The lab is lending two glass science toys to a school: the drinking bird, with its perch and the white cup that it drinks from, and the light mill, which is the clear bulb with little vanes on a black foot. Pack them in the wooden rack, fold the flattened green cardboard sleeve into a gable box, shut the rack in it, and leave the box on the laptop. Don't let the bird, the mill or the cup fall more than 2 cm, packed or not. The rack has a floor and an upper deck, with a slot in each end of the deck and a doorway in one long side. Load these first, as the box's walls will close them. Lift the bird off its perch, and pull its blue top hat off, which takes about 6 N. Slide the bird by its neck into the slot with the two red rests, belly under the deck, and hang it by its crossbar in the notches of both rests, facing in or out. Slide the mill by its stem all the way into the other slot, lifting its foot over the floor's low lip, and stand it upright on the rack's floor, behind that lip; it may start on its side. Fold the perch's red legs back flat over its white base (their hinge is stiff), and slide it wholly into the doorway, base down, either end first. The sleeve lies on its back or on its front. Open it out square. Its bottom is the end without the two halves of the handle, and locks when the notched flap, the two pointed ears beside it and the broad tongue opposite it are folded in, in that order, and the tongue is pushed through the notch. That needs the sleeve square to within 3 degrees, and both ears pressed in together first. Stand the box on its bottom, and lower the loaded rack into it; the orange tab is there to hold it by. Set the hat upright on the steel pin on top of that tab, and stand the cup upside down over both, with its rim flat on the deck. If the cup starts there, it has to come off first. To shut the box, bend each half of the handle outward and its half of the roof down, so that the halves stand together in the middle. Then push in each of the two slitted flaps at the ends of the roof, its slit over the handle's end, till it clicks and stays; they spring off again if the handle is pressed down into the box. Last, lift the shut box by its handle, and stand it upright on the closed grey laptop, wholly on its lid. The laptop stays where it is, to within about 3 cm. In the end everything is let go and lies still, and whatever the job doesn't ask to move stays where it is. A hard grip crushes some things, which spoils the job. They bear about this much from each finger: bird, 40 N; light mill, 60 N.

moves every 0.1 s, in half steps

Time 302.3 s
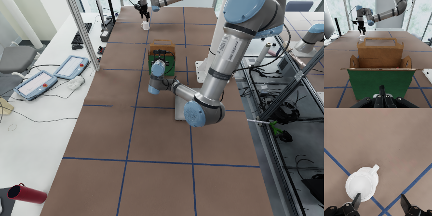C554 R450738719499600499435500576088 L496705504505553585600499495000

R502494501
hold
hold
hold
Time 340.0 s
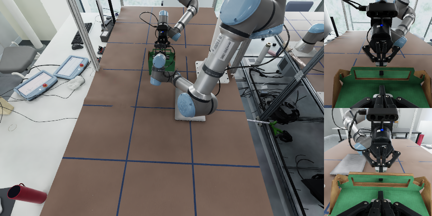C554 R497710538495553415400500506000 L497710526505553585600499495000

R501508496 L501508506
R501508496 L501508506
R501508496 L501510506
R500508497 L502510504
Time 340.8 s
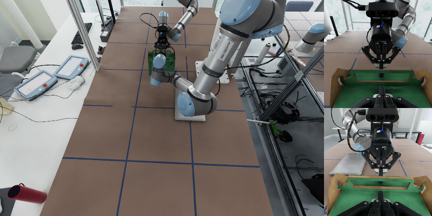C554 R497711537495553415400500506000 L497711527505553585600499495000

hold
hold
hold
R520472523503502500500 L481474478499502502500
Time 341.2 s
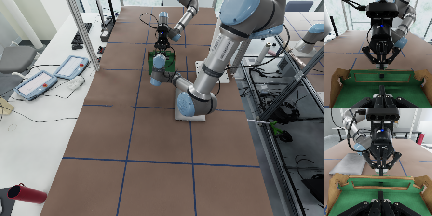C554 R498712537495553415400500506000 L497711527505553585600499495000

R539444545506504499500 L461446455496506502500
R549444545512510497500 L451444455489512504500
R553452540518516496500 L445448460482516507500
R551464529522522494500 L446464472477522507500
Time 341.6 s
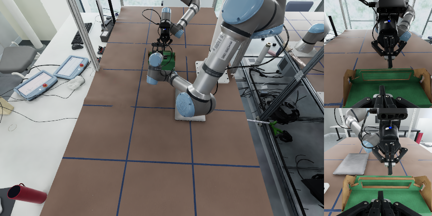C554 R503706541493556418400501509000 L492706523508557582600500491000

R542478517519520495500 L455474483480520507500
R540484513522522494500 L457480487478522506500
R540488510523522493500 L457482490478522506500
R543488510526524492500 L454486491475524506500
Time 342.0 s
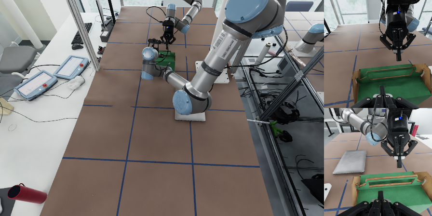C554 R508704542487564424402502518000 L487704521513564576598502481000

R537490511523522493500 L460488493478520506500
R540490510523524493500 L459488491478522506500
R540490510525524494500 L458486493477522507500
R543490510525526494500 L454486491475524506500
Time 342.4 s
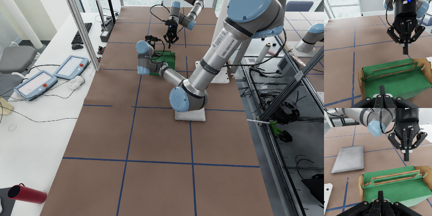C554 R512702543482571432404503528000 L483703520518572567596502472000

R536490509522522494500 L460488493478522506500
R538490509523522493500 L459486491478522506500
R540490510525522494500 L458484493477522507500
R543488510526524492500 L455484493475524506500
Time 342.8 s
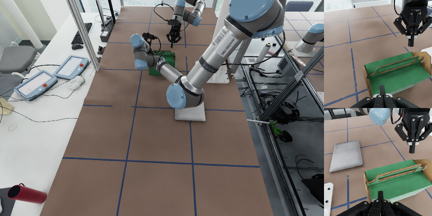C554 R517702544478578442407502537000 L478702520522578558593501463000

R538488509522522494500 L460484493478522506500
R539490502518516496500 L460488500484516505500
R541494496512512497500 L459490504489512504500
R543498490508508499500 L457494510493508502500
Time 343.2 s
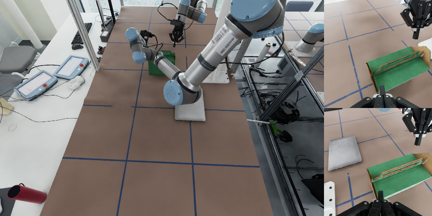C554 R522701544476583450410501544000 L473701520525583550590500455000

R542500487506506499500 L453498512493506502500
R542500484504506498500 L455500513494504501500
R541500486504504498500 L455500513
R538500486 L459498511496502502500
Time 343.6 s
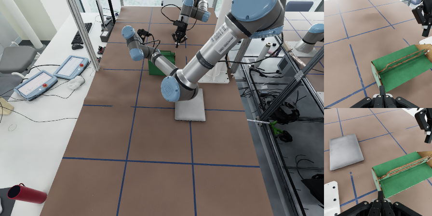C554 R527701542475584452411500546000 L468701521525584548588500453000

R530498490 L468498509
R518502489 L477502510
R510506487 L486506512
R502510484 L492510514
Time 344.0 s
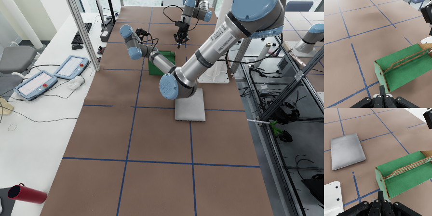C554 R530701541475585453411500547000 L465702523525585547588500453000

R501514483 L495512516
R498514483 L499512517
R498512483 L502512517
R498512486 L501512516
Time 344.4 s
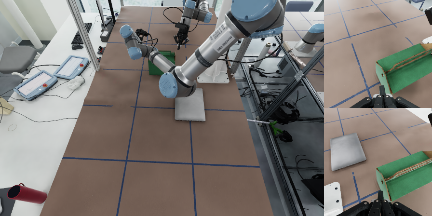C554 R530703539475585453411500547000 L465703525525585547588500453000

R497510488 L502510514
R498510489 L503510512
R497508490 L502508511
R497506490 L502508511
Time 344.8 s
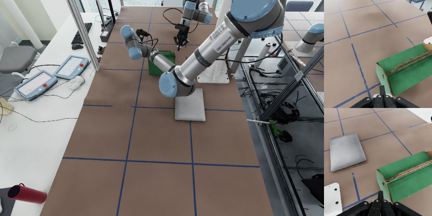C554 R530704537476585453411500547000 L465704526525585547588500453000

R499506492 L501506508
R498506493 L501506508
R498506493 L501506508
R498504493 L501504508
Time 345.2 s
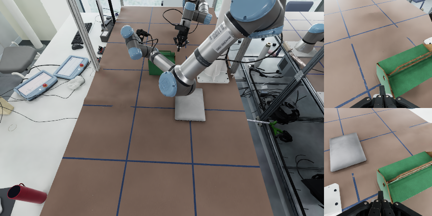C554 R529705536475585453411500547000 L465705527525585547588500453000

R499504494 L500504507
R499504494 L501504506
R499504494 L501504506
R499504494 L501504506
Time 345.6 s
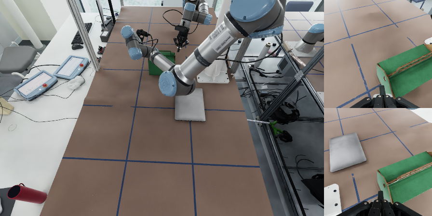C554 R529706536476585453411500547000 L465706528525585547588500453000

R498504493 L502504507
R498504493 L502504507
R498504493 L501504508
R498504496 L501504506
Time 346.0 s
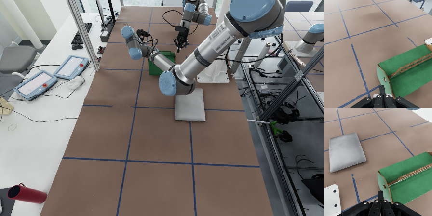C554 R529706535476585453411500547000 L465706529525585547588500453000

L499502504
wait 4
R496498502500502500500 L506500499
R492498504 L510500497
R485498504 L515500496
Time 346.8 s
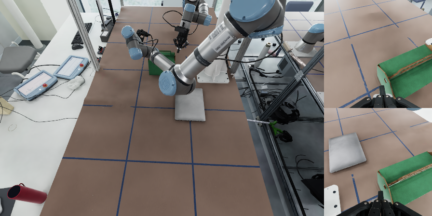C554 R529707535475585453412500547000 L466707529525585547588500453000

R479498504 L521500496
R476498505 L524500495
R475498503 L526500495
R473500502 L526500495
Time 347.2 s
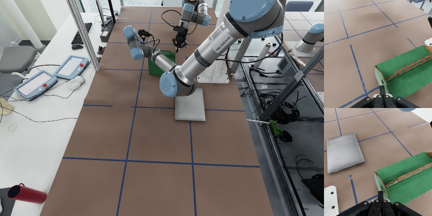C554 R527707535475585453412500547000 L468707529525585547588500453000

R473500502 L528500496
R473502502 L526502495
R476502502 L525504497
R476504502 L522506497
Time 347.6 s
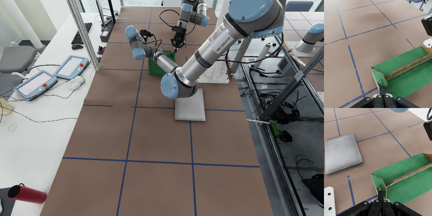C554 R523707535475585453412500547000 L471707529525585547588500453000

R479504501 L522506497
R483504502 L515506496
R489502502 L512504497
R494502501 L507502498
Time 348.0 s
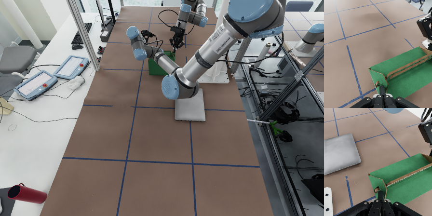C554 R521707535475585453412500547000 L473707529525585547588500453000

L504502498
hold
hold
R513486500 L486486499
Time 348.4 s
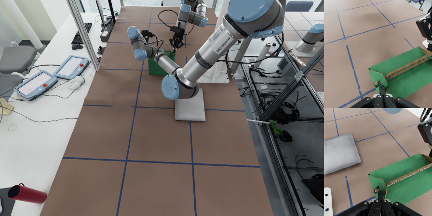C554 R521707535475585453412500547000 L474707529525585547588500453000

R528472499 L470472500
R534446498 L464446501500502500514
R538424499 L457422500500502500513
R530394500 L467392500500502500540
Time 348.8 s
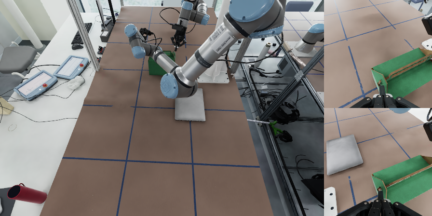C554 R525702535475585453412500547000 L470703529525585546588500453004

R521370499 L477366500500500500540
R513392500 L486386502500500500532
R507422500 L492416501500500500527
R503454502 L494448501502500501517
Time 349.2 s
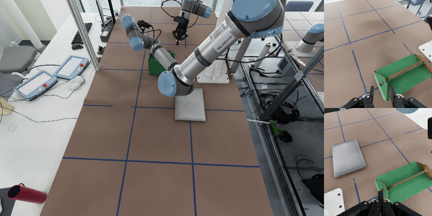C554 R526689535475585453412500547000 L469690529526585546588499453039

R502476501 L494472501
R502490501 L494484501
L497490500
R500506500 L497492500
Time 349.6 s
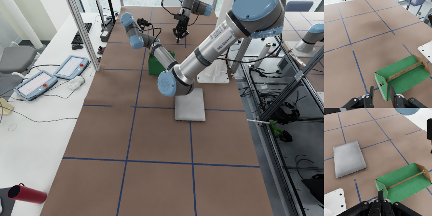C554 R527686535475585453412500547000 L468688529525585546588500453040

R500508500 L497496500
R500510500
R500508500
R500508500
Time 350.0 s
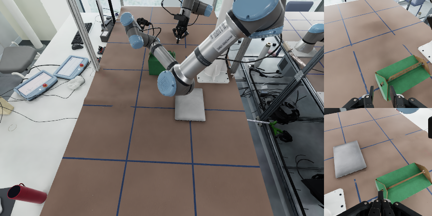C554 R527687535475585453412500547000 L468687529525585547588500453040

R500506500
hold
hold
hold
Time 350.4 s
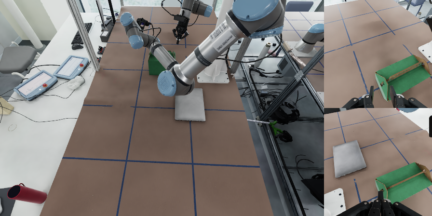C554 R527687535475585453412500547000 L468687529525585547588500453040

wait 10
R498500516
R493504555
R491504611
R491500671
R495486718
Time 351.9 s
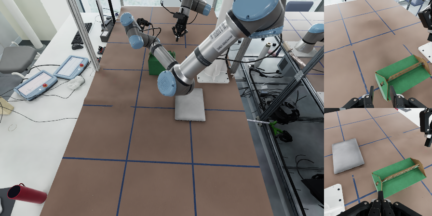C554 R526687546475585453412500547000 L468687529525585547588500453040

R506470743
R517454742
R527446716
R527450666
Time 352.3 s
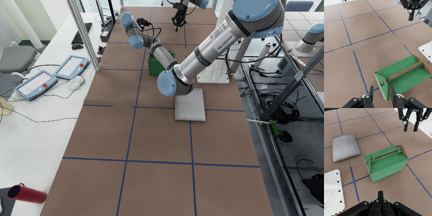C554 R526684571475585453412500547000 L468687529525585547588500453040

R522464610
R514478564
R509488532
R504494515
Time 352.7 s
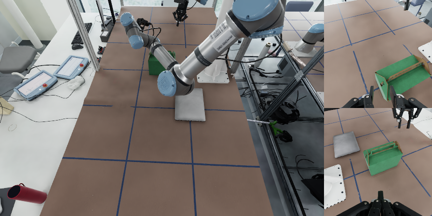C554 R529680584475585453412500547000 L468687529525585547588500453040

R502498507
hold
hold
hold
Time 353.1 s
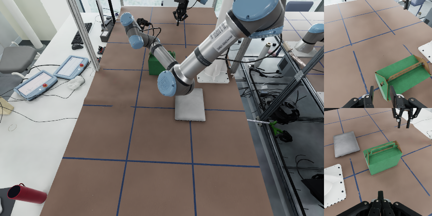C554 R529679585475585453412500547000 L468687529525585547588500453040

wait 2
L502500501498498499500
L503502502497494498500
L505504506494488495500
L509508512489480492500
L512510517486472489500
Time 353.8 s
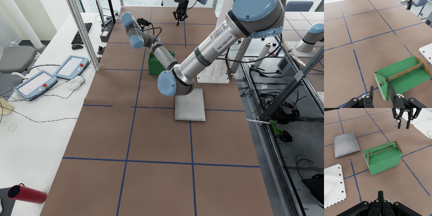C554 R529680585475585453412500547000 L468688529525585546590497457040

L517512521481462485500
L522514524478454483500
L525518527473446482500
L529520527470438480500
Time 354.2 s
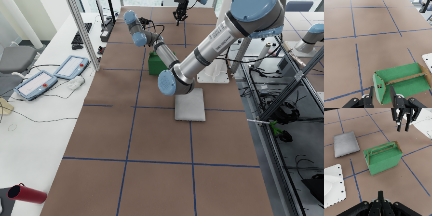C554 R529680585475585453412500547000 L471690531522588542596488474040

L532520527467432480500
L538520526466426479500
L540520523466422479500
L544520521465418481500
